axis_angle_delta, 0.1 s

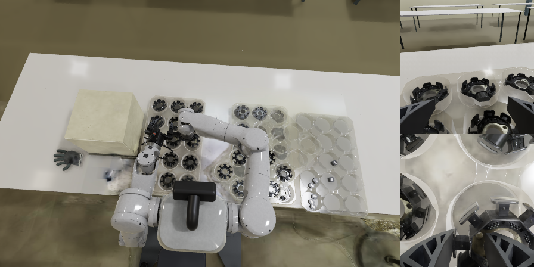R 382 65 69, 0 0 -100, 7 -100 0, 26. L 459 199 127, 95 -16 -28, -17 -98 -1, 80. Camera 1 -10 1201, 35 1 -94, 7 -100 2

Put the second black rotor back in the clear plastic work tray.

right position: 0.0 0.0 -1.2; rotation: -0.64 -0.44 0.63 0.2; gripper: 1.2
left position: 0.0 0.0 0.0
